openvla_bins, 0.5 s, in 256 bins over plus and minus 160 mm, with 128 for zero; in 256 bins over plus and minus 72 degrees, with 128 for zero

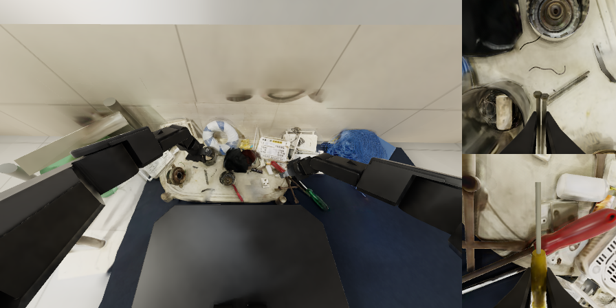R 323 100 714, -8 30 95, -34 -90 25, 13. L -149 38 712, 37 58 73, -35 81 -47, 8. Base. Camera 749, 0 -51 -86

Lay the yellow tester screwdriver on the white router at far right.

216 97 146 143 155 172 0 129 99 127 126 119 68 0 128 128 128
